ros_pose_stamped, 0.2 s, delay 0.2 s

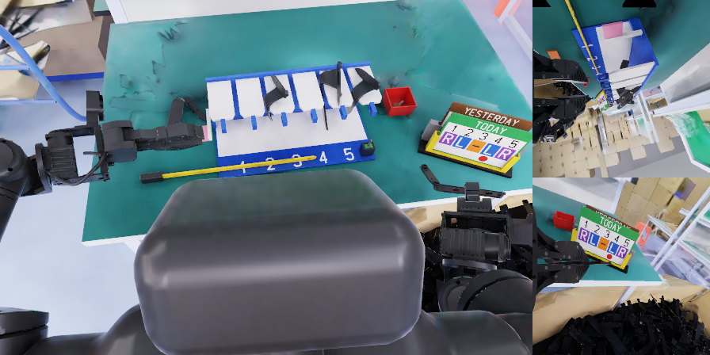R 332 -466 85, 67 -50 -55, -68 -11 -72, 5. L 453 114 179, 23 -94 -26, -23 -32 92, 24. Camera 5 4 775, 50 -4 -87, -7 -100 0
right_pose: {position: {x: 0.3319, y: -0.4661, z: 0.0846}, orientation: {x: -0.584, y: 0.659, z: -0.464, w: 0.097}}
right_gripper: {position: 0.0045}
left_pose: {position: {x: 0.4529, y: 0.1144, z: 0.1793}, orientation: {x: 0.794, y: -0.026, z: 0.164, w: 0.584}}
left_gripper: {position: 0.0238}

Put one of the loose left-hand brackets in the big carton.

right_pose: {position: {x: 0.2425, y: -0.5258, z: 0.0757}, orientation: {x: -0.458, y: 0.788, z: -0.412, w: -0.003}}
right_gripper: {position: 0.0000}
left_pose: {position: {x: 0.4527, y: 0.1142, z: 0.1795}, orientation: {x: 0.794, y: -0.025, z: 0.164, w: 0.585}}
left_gripper: {position: 0.0248}
